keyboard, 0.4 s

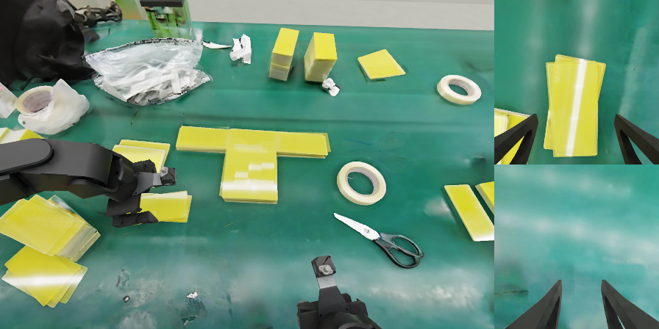R 133 475 -25, -5 94 33, 98 -1 17, 41. L -198 473 170, 27 96 3, 13 -1 -99, 83. Base. Camera 525, 2 87 49, 100 -2 0

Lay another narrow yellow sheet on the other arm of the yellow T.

R> a4 s1 i1 e2 L> a2 f5
